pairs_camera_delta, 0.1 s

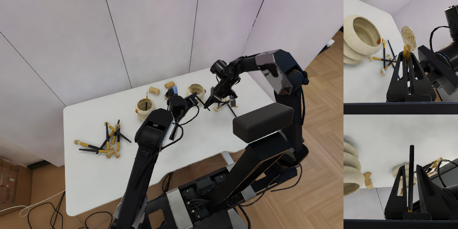R 168 -45 824, -52 65 55, -20 54 -82, 18. L 108 -96 802, 55 -63 55, 54 -24 -81, 7. Camera 802, 0 -55 -83

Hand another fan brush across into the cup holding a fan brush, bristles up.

R: position x=+0 y=+0 z=+0 rotation rx=+0.0 ry=+0.1 rz=+0.0 grip=+1 | L: position x=-1 y=+1 z=+1 rotation rx=-0.2 ry=-0.1 rz=+0.0 grip=-7
